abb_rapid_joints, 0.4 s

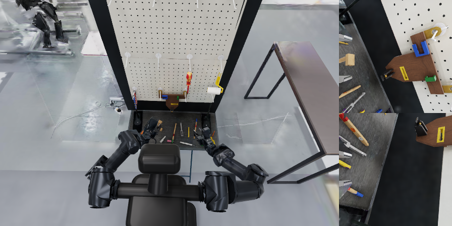R joints -18 -55 56 -93 -53 -4 -13, 508 -240 146, 84 34 -42, 39 -92 3, 35. L joints -15 24 -30 -132 48 68 43, 473 64 301, 84 -21 -49, -35 -91 -22, 52. Camera -149 -43 1369, 55 1 -83, 3 -100 1
T_ROB_R: MoveAbsJ [-17.5,-55.1,56.0,-93.3,-53.4,-3.5,-12.8], vmax, fine, tool0;
T_ROB_R: g_MoveTo 34.8;
T_ROB_L: MoveAbsJ [-15.2,24.5,-30.1,-131.6,48.3,68.3,42.8], vmax, fine, tool0;
T_ROB_L: g_MoveTo 51.5;

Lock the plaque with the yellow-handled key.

T_ROB_R: MoveAbsJ [-16.1,-58.6,56.2,-87.4,-53.9,-7.5,-1.7], vmax, fine, tool0;
T_ROB_R: g_MoveTo 33.6;
T_ROB_L: g_MoveTo 50.4;
